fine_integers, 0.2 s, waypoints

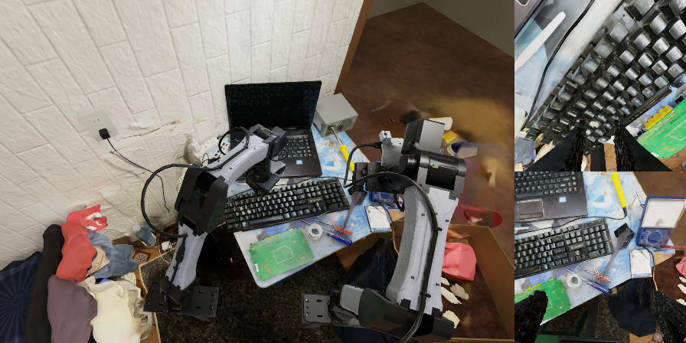R 267 -267 310, 46 3 -89, 2 -100 -3, 94. L 330 17 93, -12 -1 -99, -56 -82 7, 27. Camera -103 9 898, 54 3 -84, 6 -100 1
26709,-26716,31023,-30240,-155,-7382,9400,33025,1739,9312,29545,-9191,-1775,2655

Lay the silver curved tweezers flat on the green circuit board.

26704,-26713,31034,-30239,-155,-7387,9400,35084,3192,9012,28124,-13458,-1548,2018
